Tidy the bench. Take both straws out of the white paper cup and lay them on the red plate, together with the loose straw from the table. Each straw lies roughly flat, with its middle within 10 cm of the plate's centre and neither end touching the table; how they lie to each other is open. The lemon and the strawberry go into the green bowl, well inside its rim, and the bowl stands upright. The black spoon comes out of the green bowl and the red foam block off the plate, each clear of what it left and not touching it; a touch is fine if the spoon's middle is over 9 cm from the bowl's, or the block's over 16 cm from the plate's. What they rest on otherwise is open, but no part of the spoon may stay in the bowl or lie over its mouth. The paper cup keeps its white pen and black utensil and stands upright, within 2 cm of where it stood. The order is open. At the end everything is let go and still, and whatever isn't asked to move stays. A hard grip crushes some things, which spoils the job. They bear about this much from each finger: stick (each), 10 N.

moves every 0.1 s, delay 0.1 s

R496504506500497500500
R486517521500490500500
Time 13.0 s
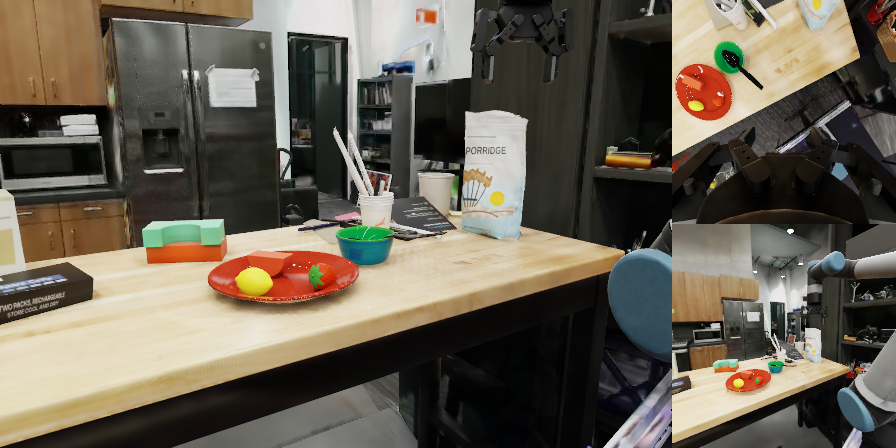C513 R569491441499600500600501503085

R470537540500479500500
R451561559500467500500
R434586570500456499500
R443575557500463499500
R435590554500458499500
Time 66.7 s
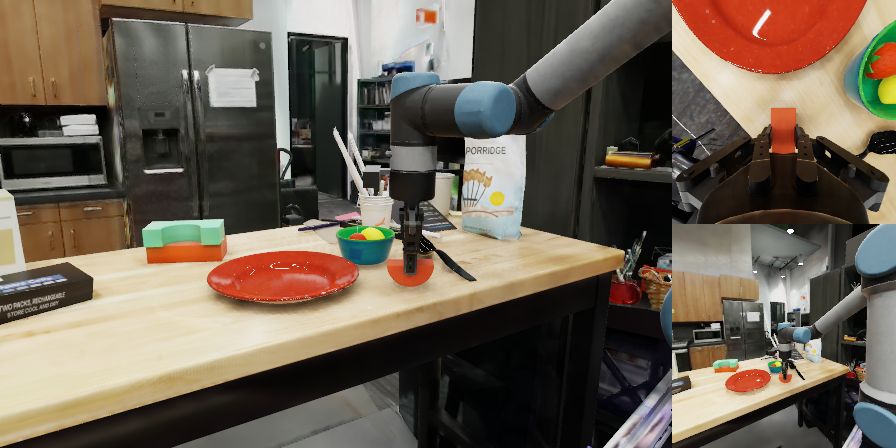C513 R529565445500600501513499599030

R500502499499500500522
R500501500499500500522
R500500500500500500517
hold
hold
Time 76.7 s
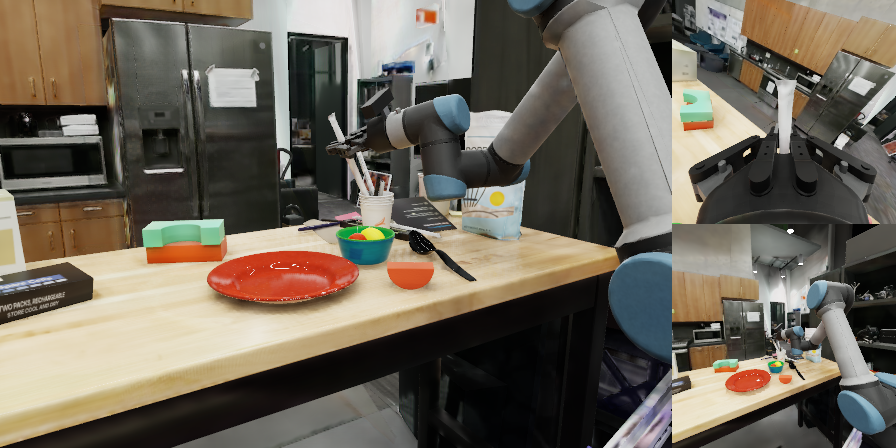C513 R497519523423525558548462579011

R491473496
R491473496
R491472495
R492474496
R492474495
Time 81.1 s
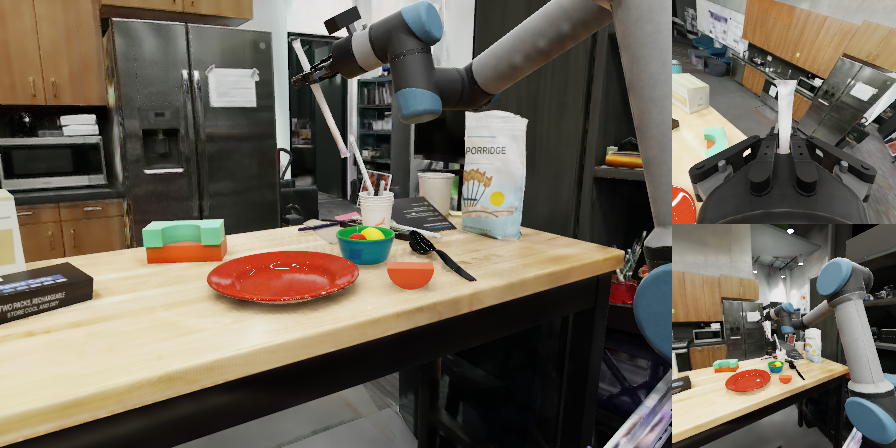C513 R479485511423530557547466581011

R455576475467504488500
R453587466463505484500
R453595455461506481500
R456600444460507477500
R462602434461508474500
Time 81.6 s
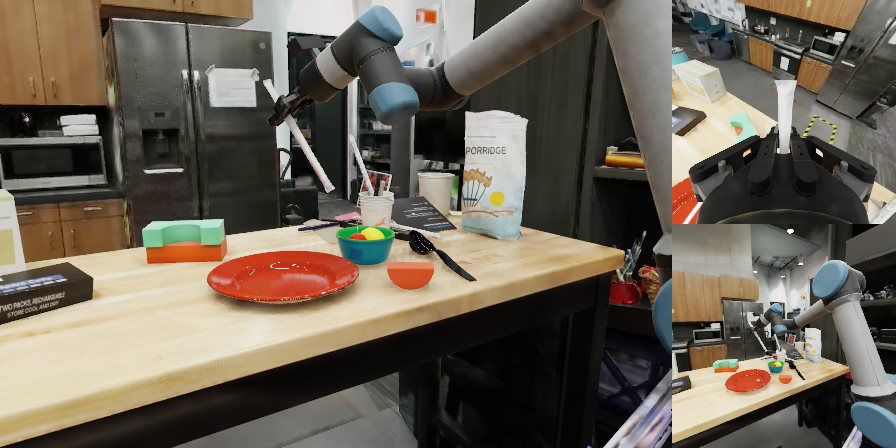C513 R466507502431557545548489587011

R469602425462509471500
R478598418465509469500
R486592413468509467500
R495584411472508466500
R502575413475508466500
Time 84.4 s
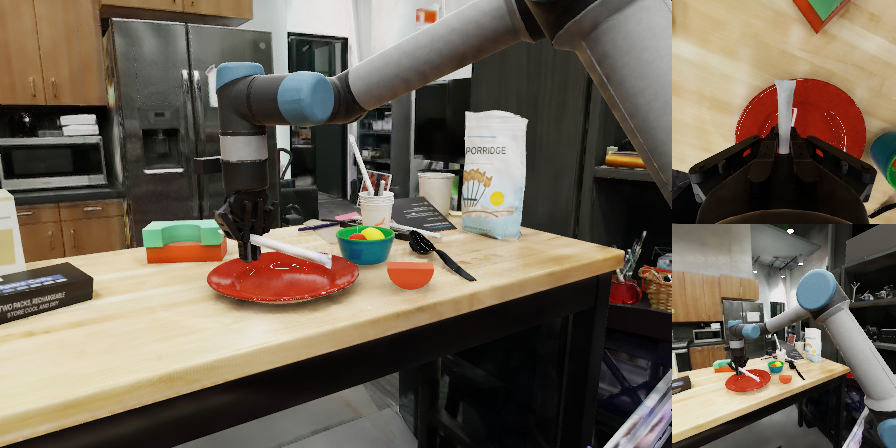C513 R461561449501600500564500577011

R501523500
R501519500
R501514500
R501509500
R501506500
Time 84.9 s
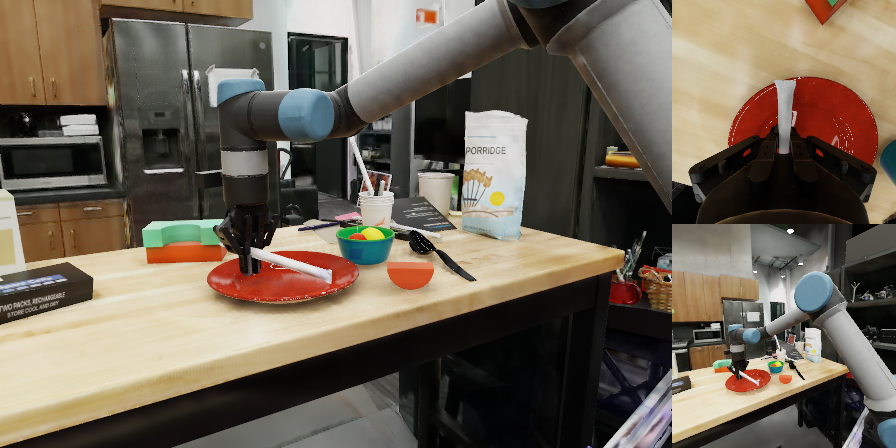C513 R461566449500600500564500577011

R501503500
R501502500500500500519
R501501500500500500519
R500500500500500500519
R500500500500500500519
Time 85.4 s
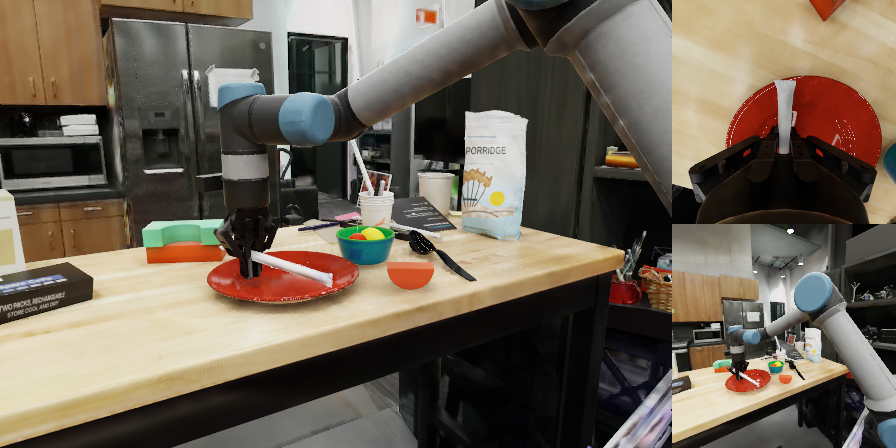C513 R461568448501600500564500577017

R500499500500500500507
hold
hold
hold
hold
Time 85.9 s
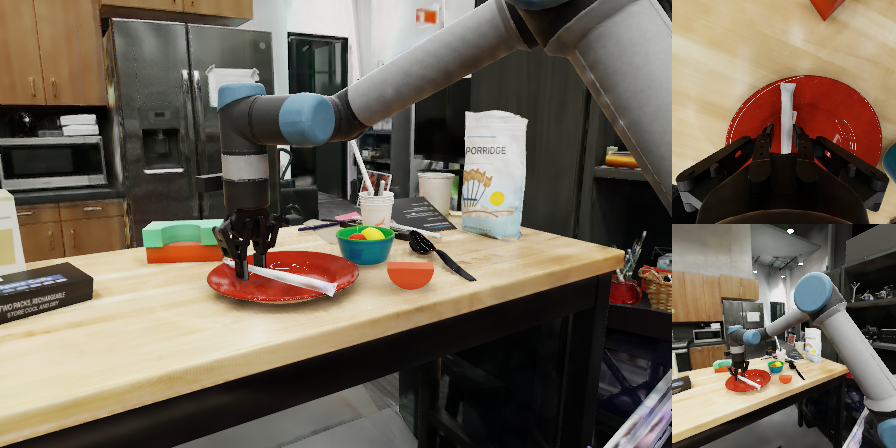C513 R461568448501600500564500577030

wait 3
R500493500
R499487501
R499481501
R499477501
R500476500
R500475500500500501520
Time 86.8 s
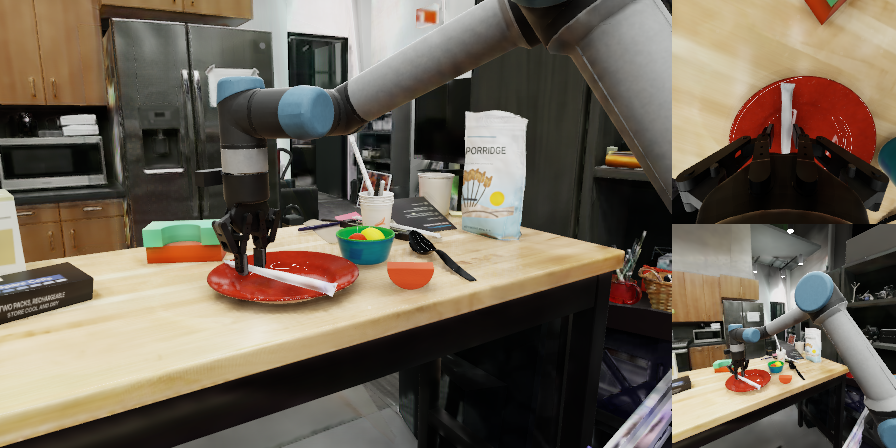C513 R461565448501600500564499577030

R500474500500501501520
R500477500500501501520
R500483501500501501520
R500488501500500501508
R500492501
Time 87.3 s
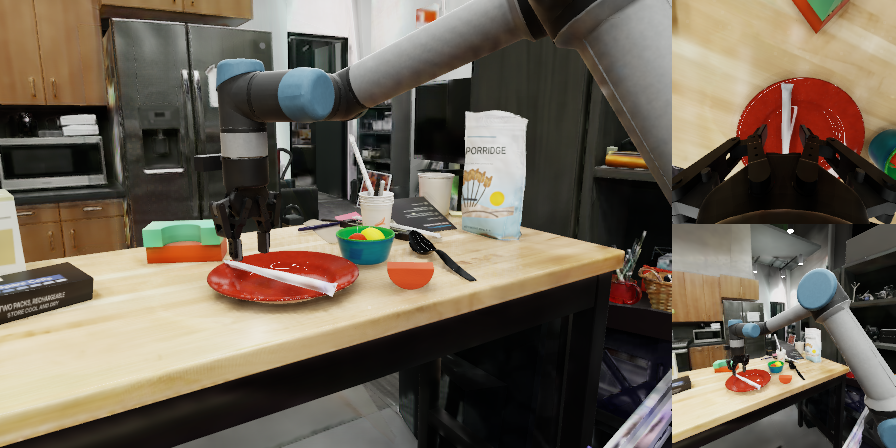C513 R462559448501600500564500577050

R499494501
R499495501
R499496501
R500497501
R500498501
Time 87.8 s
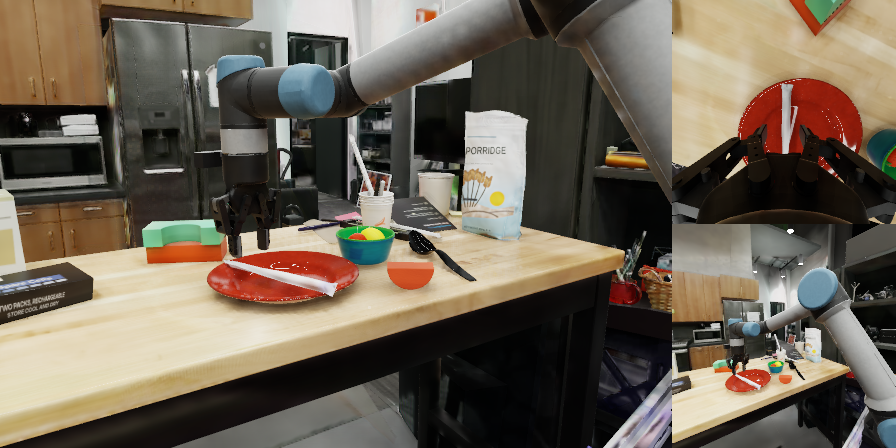C513 R461557448500600500564500577050

hold
hold
R500500503
R501499511502501502500
R502497523503503505500
R504494539506504509500
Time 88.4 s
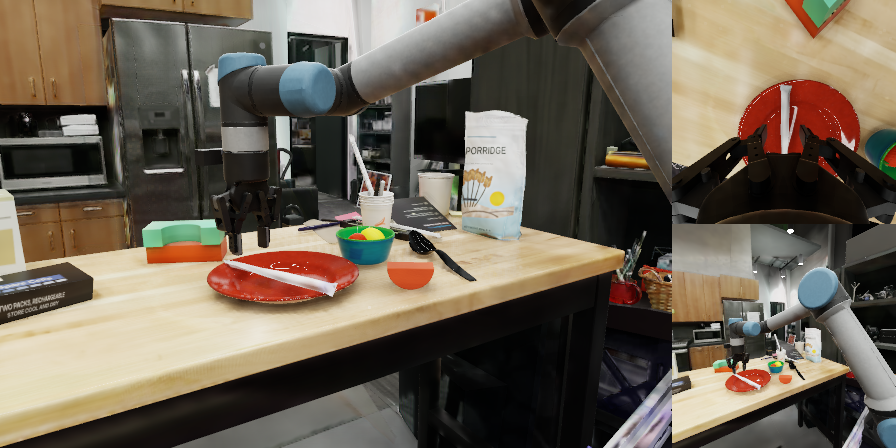C513 R461556450499600500564500577050

R508491555508505513500
R513486571511507517500
R519481584513508520500
R527476594516509522500
R536470601519509523500
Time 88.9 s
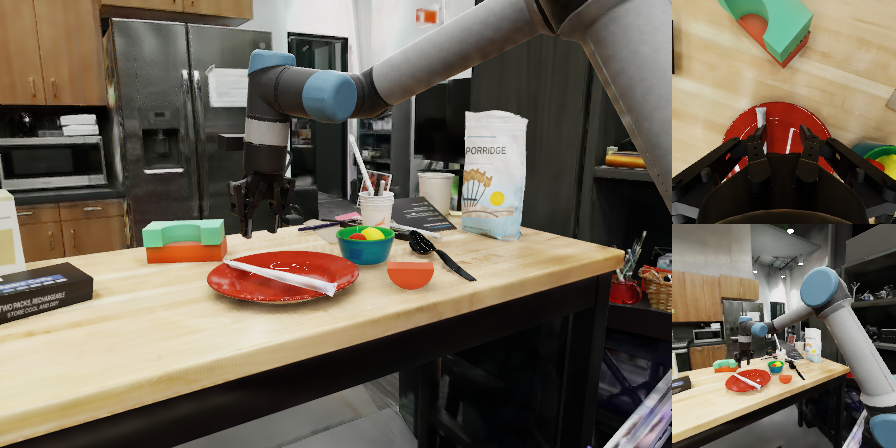C513 R464553467485598510568503573050

R545464605522510523500
R555459605524510523500
R564454603526510522500
R571450597527510521500
R577447589528510519500
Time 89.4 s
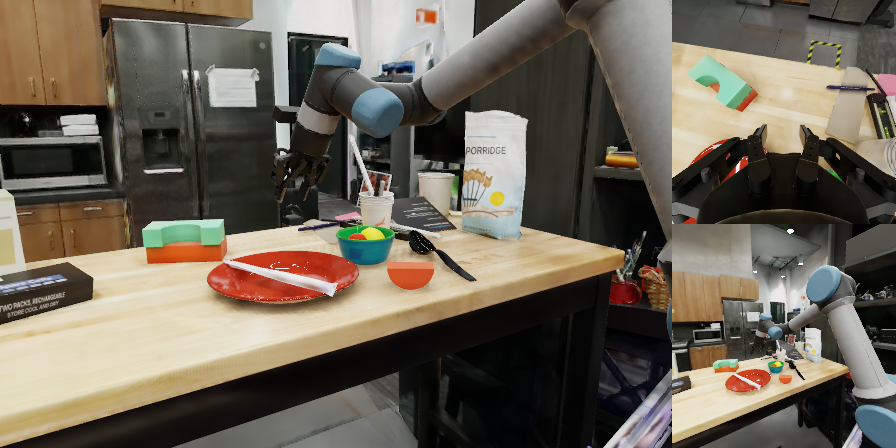C513 R479540502462585536575505566050

R580447579528510517500
R581447568528510515500
R579450556526509512500
R574455545524508510500
R565461534521507508500
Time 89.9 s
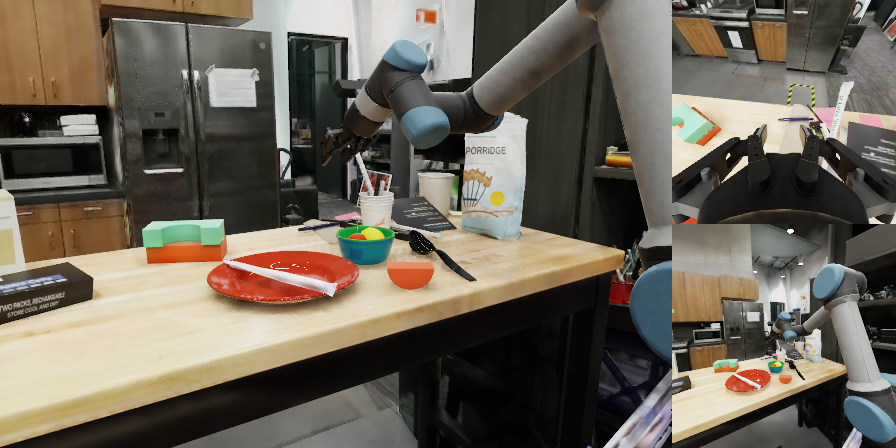C513 R500525523455566560580501560050

R554469525517506506500
R540478516513505504500
R526486510508503502500
R515493505505502501500
R507498502
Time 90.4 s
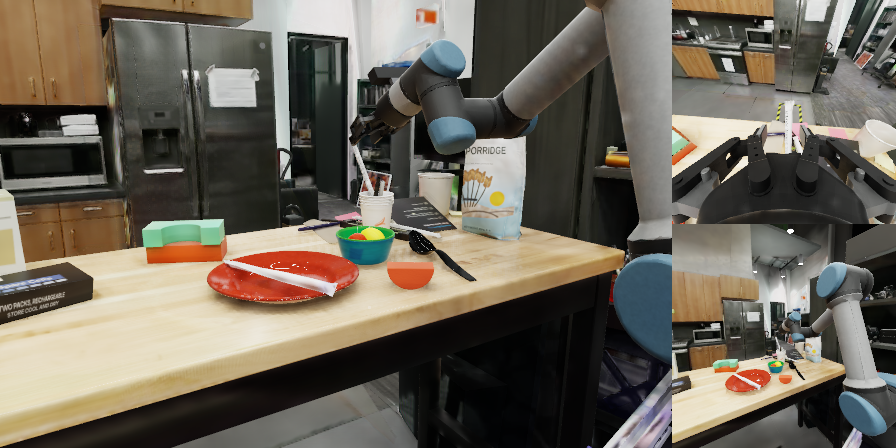C513 R515516531455552573584497555050

R503500501
R501502500
R501502500
R501503500
R500503500
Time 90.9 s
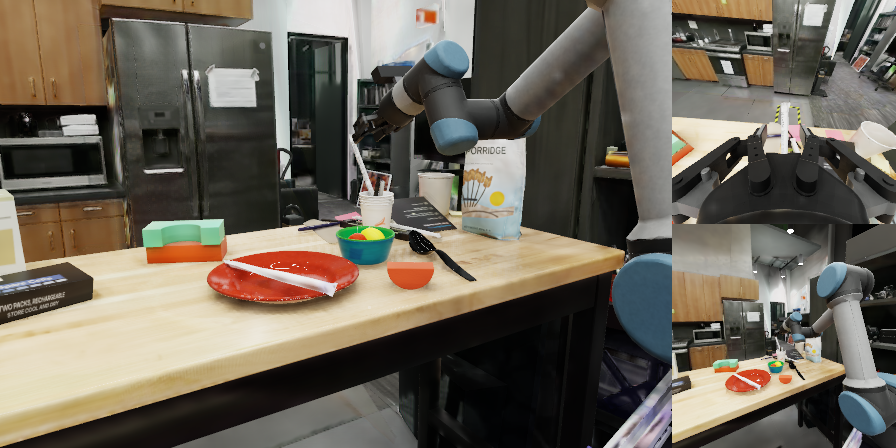C513 R516515531455550574584496554050

R500502500
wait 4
R498506503500500500482
R497511506500499500482
R496515508500499500482
R495517510
R495518512501499500494
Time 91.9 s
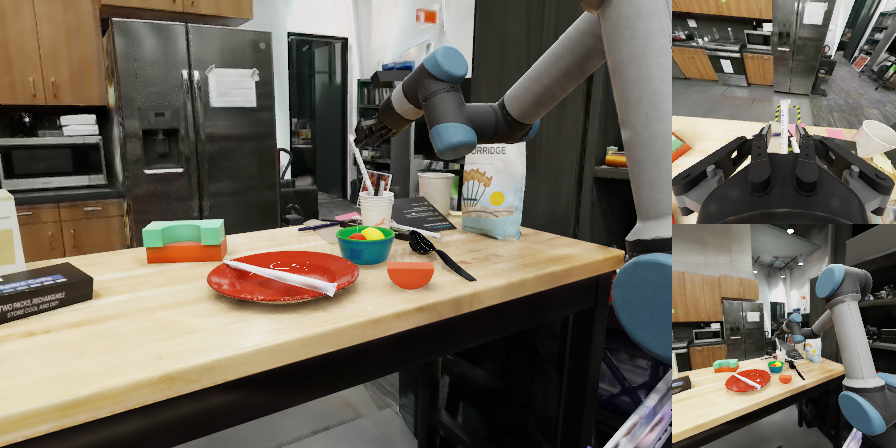C513 R516518532455550574584496554035

R495519513
R495519513502499500500
R496516512
R494514513
R493513514
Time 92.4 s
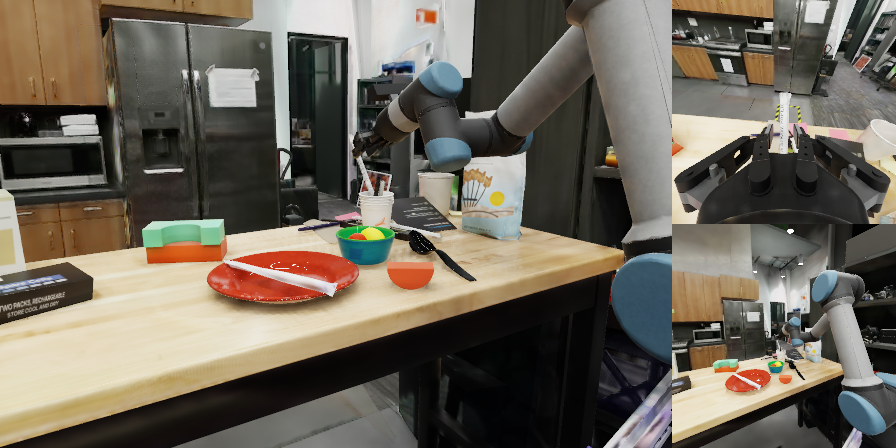C513 R514524535454550574583495555032

R491512516
R490512517
R489511518
R488511518
R488511518
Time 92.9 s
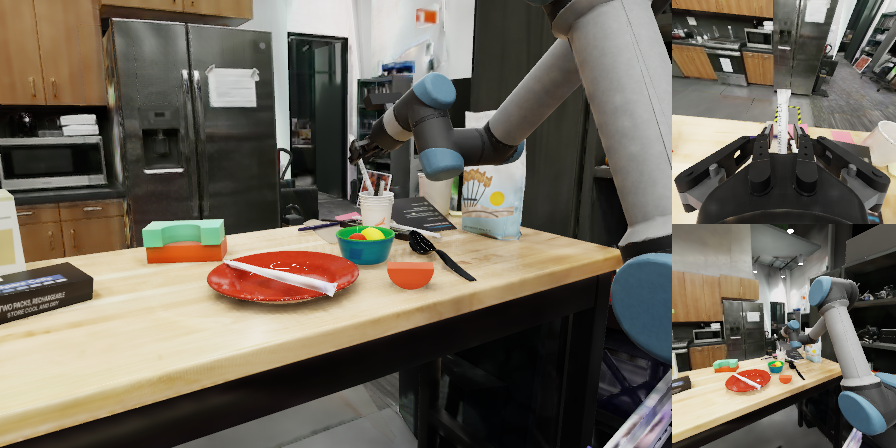C513 R512528540454550574583495555032

R489510516
R491507511
R494503507
R495501503
R497499501
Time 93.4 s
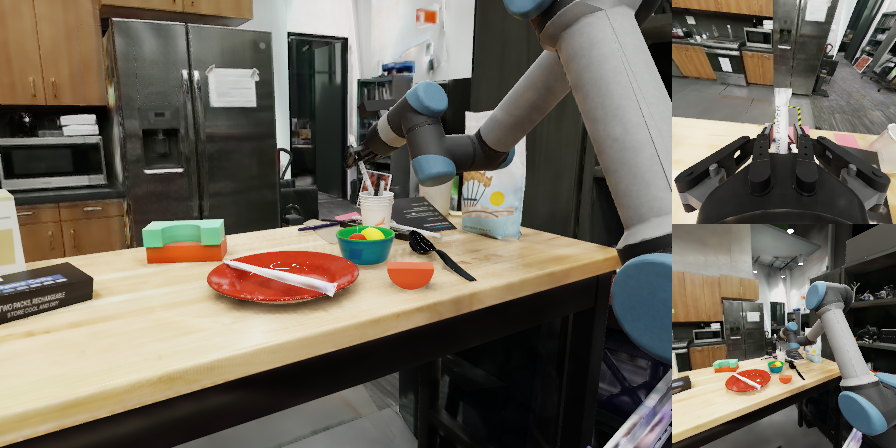C513 R510531545454550574583495555032

R497499500501500501479
R497498500501500501479
R498498500501500500479
R498498500
R499499500500500500491
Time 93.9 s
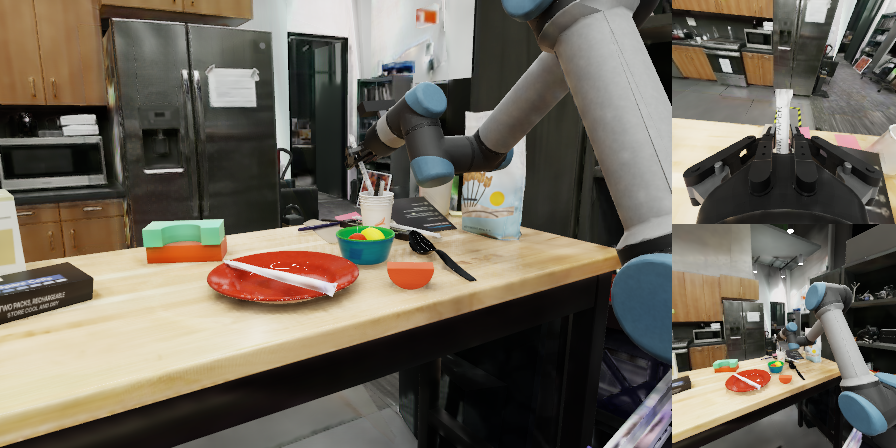C513 R509531545454549574583495555015

hold
hold
hold
hold
hold
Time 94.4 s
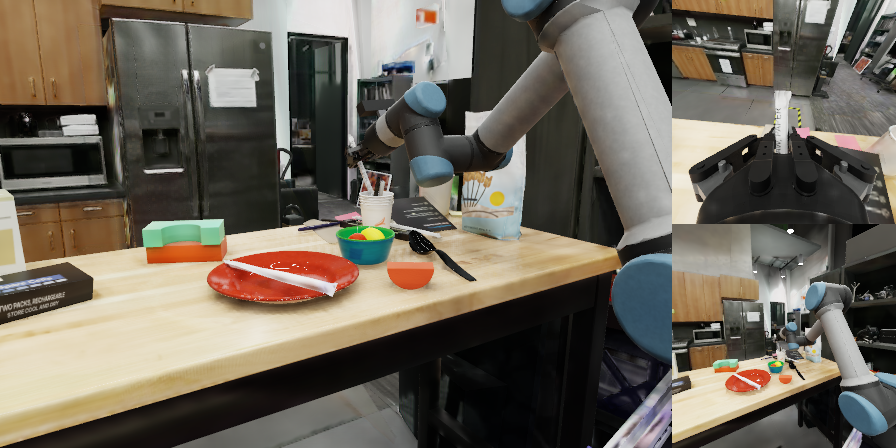C513 R509531545454549574583495555011

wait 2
R499495502
R498489504
R496484505
R495479507
R494475507
R494473507
R494474507
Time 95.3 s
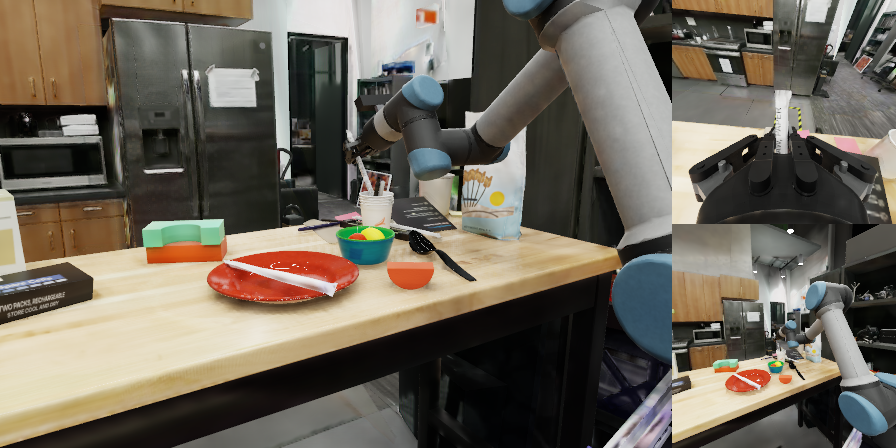C513 R508527546454550574583495555011

R494474507
R494474507
R494473507
R494472507
R494472506
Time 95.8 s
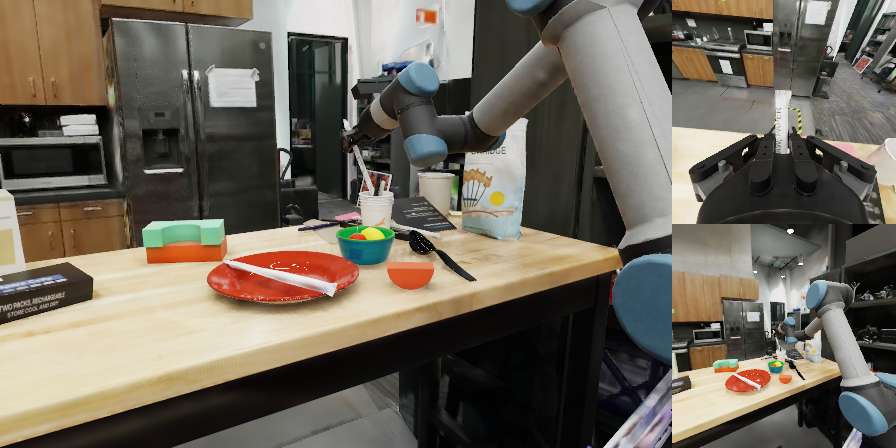C513 R506521549454550574583495555011

R493472506
R494474506
R493474504
R493473501
R492472499
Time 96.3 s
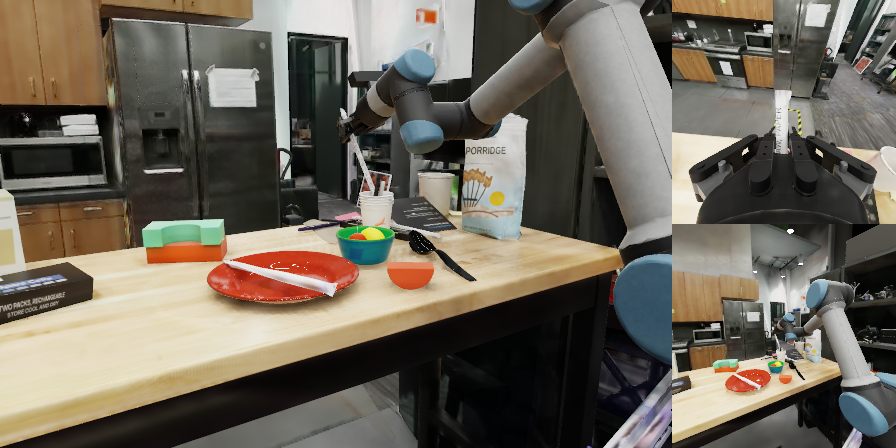C513 R504515551454550574583495555011

R492472498
R491471497
R491471497
R492474497
R492474495
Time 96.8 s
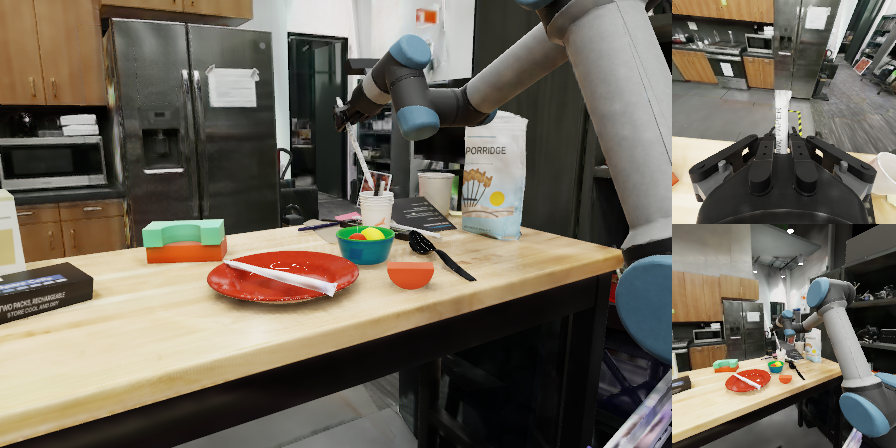C513 R502508551454550574583495555011

R492474494
R491474492
R490473491
R490473491
R490473490
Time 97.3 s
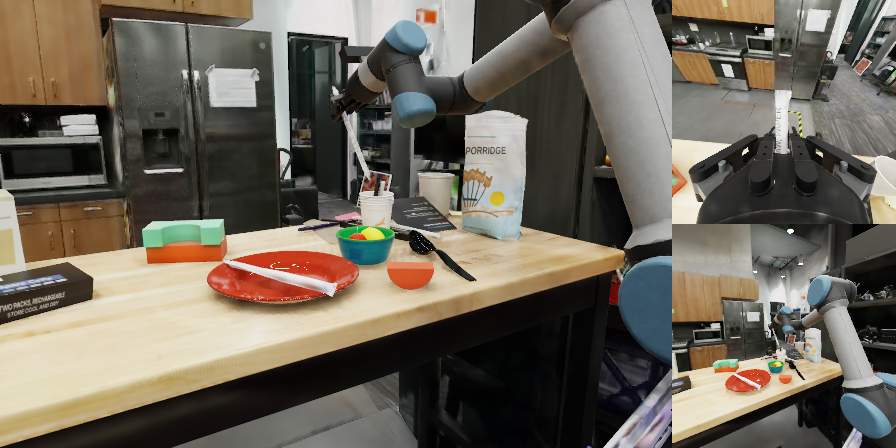C513 R499502549454550574583495555011

R491475491
R491475491
R491475491
R491474491
R491473490
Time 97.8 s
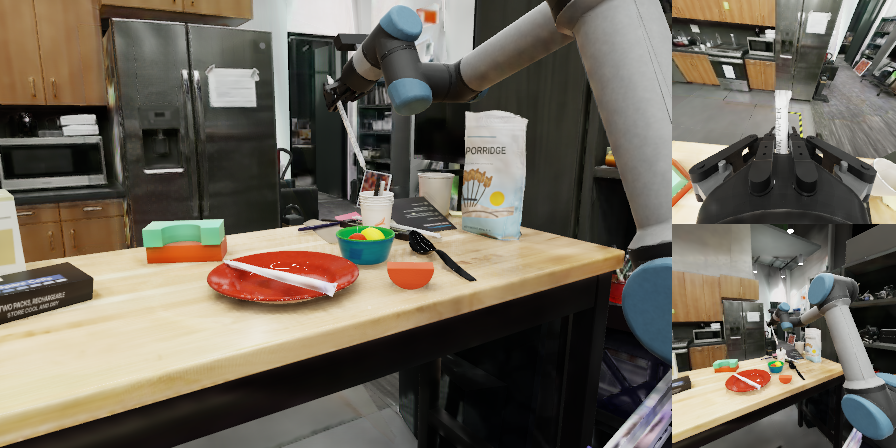C513 R497496547454550574583495555011

R491473490
R491473490
R491475491
R494480493
R496485495
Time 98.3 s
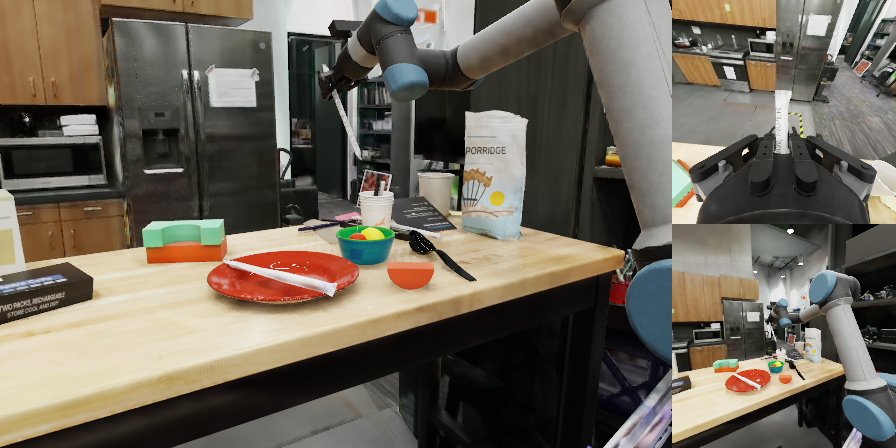C513 R494490544454550574583495555011

R498489497
R499491498
R499493498
R500494498
R500496499
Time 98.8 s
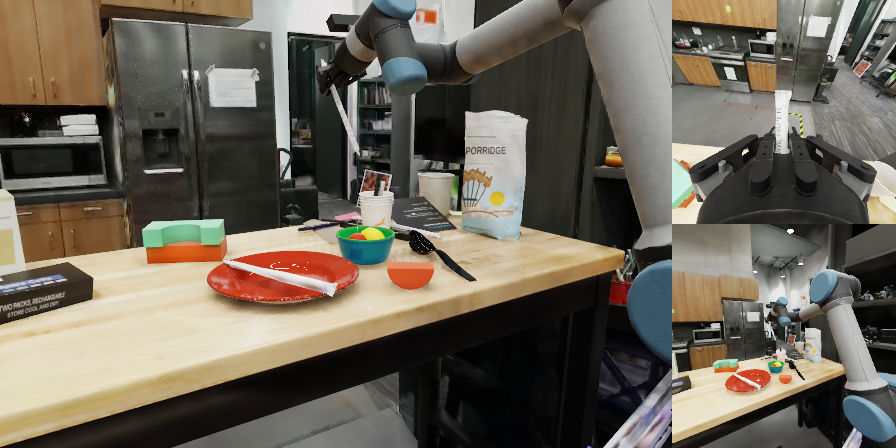C513 R493487543454549574583495555011

R500498499
hold
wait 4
R497506498499500499500
R488519490495498497500
R475539477488496494500
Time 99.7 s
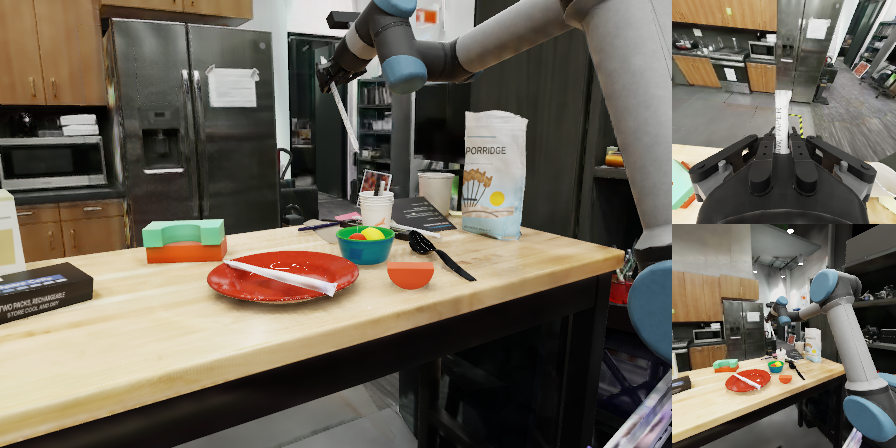C513 R493486543454549574583495555011

R461563459481494491500
R448587439474492486500
R441606418468490482500
R453589431474492485500
R455597415471491481500
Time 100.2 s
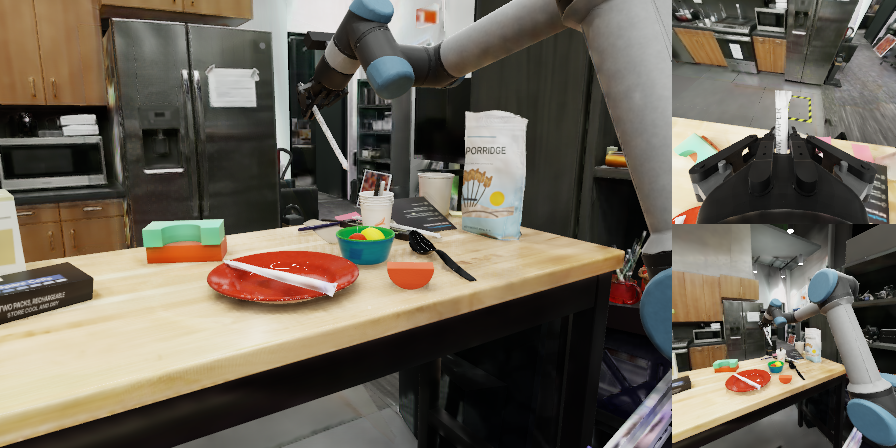C513 R479507527456569557578498562011

R459602400469491478500
R469583417475492482500
R473589401473491478500
R480590390473491476500
R487572411478492480500
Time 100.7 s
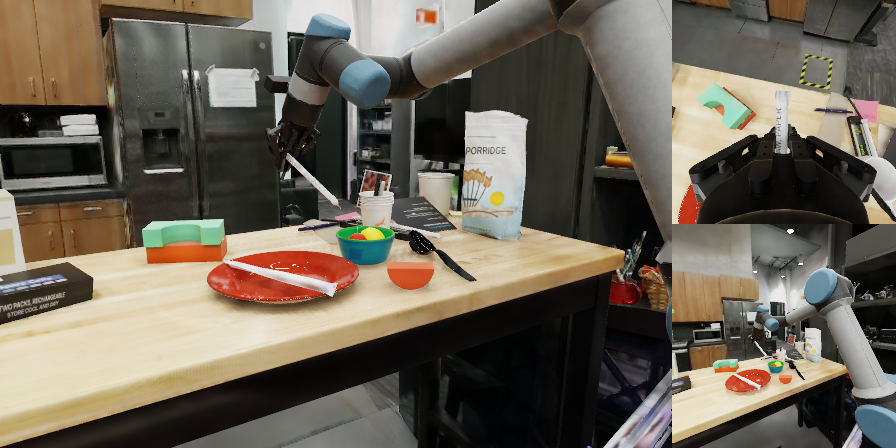C513 R470530503467588534573501568011

R493573401477492477500
R499568399478492476500
R504565398479492476500
R507556407481493477500
R508543427485494482500
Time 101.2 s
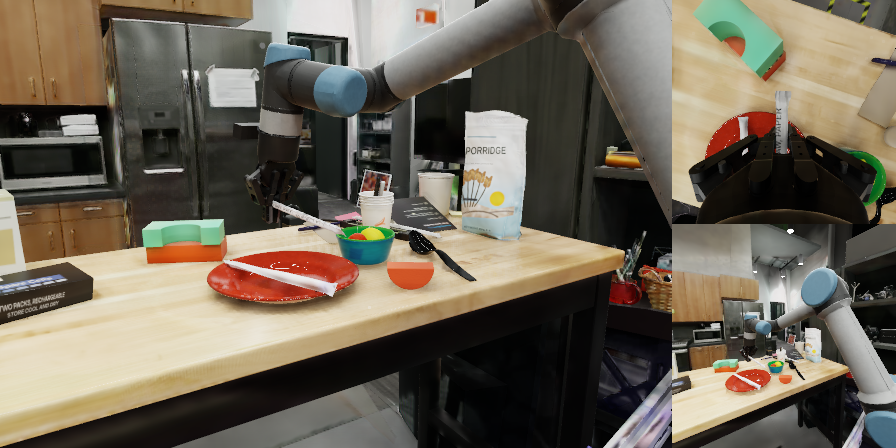C513 R467551473487599511567501574011

R507529451490496488500
R505518471494498492500
R504511485497499496500
R503508493498499497500
R502506496
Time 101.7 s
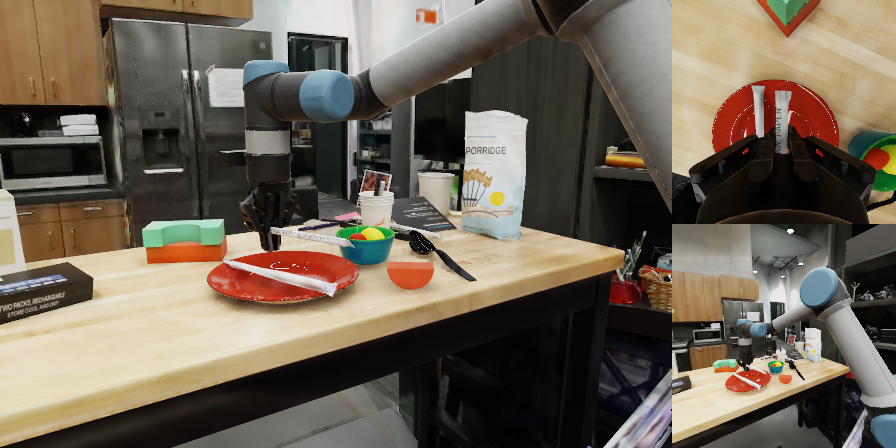C513 R469559458499600501564500577011

R501506498
R501505499
R500503500
hold
hold
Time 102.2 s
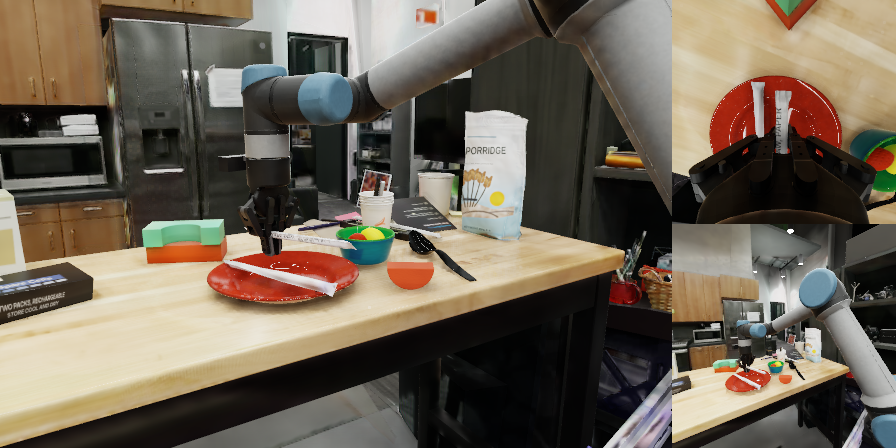C513 R470560457501600499564500577011

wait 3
R500505500
R500511500
R500517500
R500522500
R501523500
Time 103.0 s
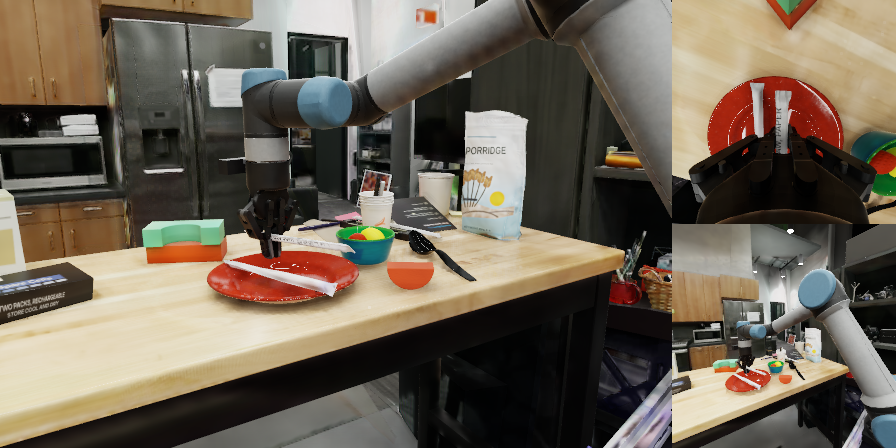C513 R469563457500600500564500577011

R501523499
R501519499
R501514499
R501509499
R501506499
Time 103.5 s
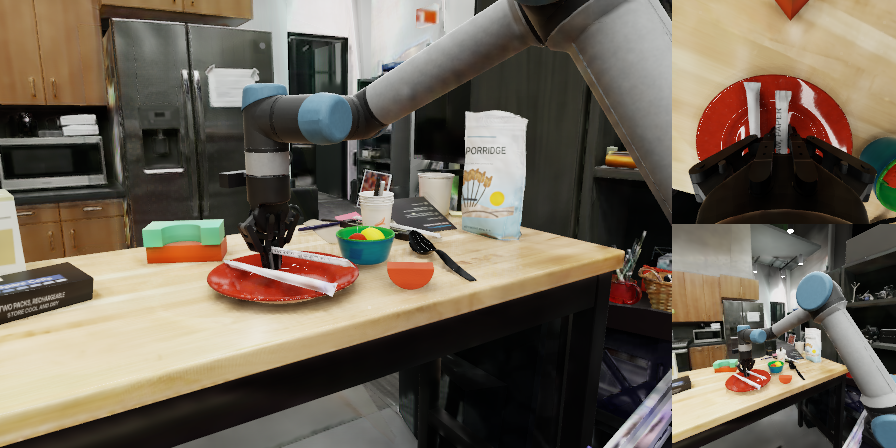C513 R469568458500600500564500577011

R501504499
R501502499500500500520
R501501500500500500520
R500500500500500500520
R500500500500500500520
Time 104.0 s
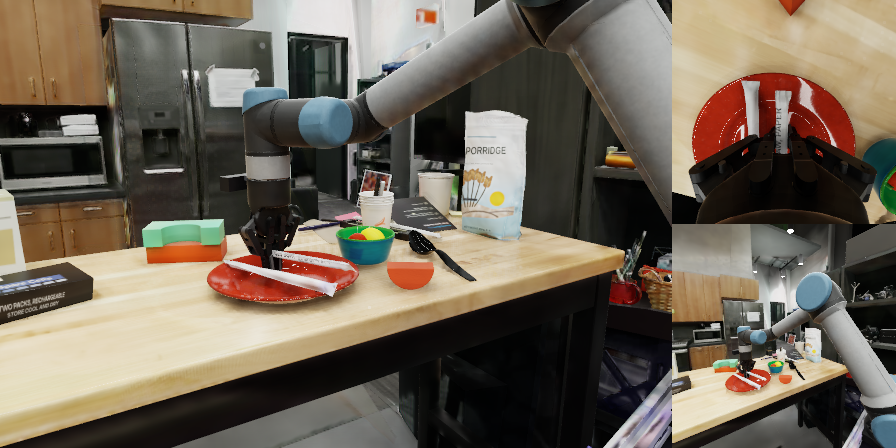C513 R469569457501600500564500577017

R500499500500500500507
hold
hold
hold
hold
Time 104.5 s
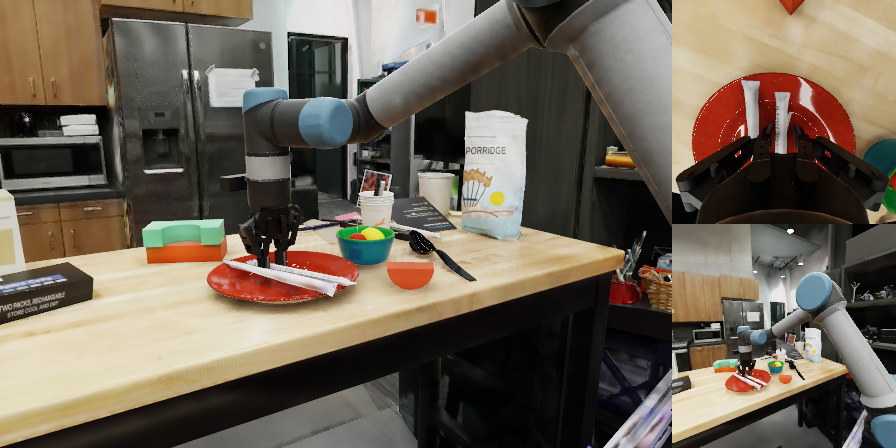C513 R470569457501600500564500577030

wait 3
R500493501
R499487501
R499481501
R499477501
R500476500
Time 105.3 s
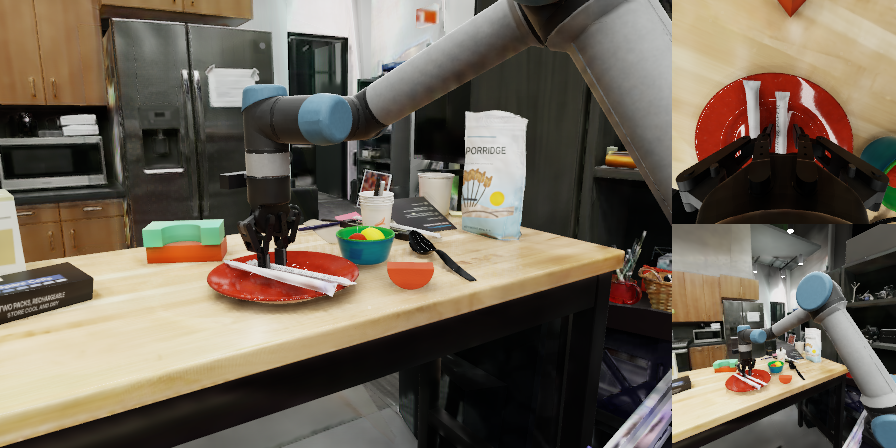C513 R470567457501600499564500577030

R500475500501500501520
R500474500501500501520
R500478501501500501520
R499483501500500501520
R499488501500500501508
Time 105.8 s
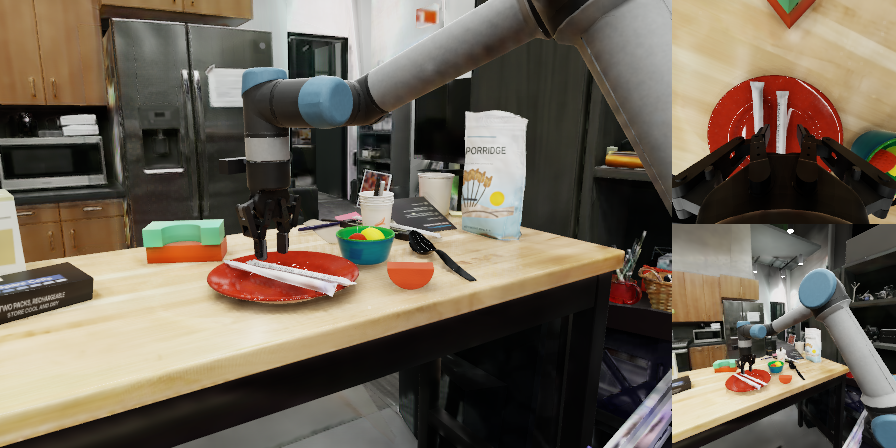C513 R470561457501600500564500577046

R499492500
R500494500
R500496501
R500496501
R500497501
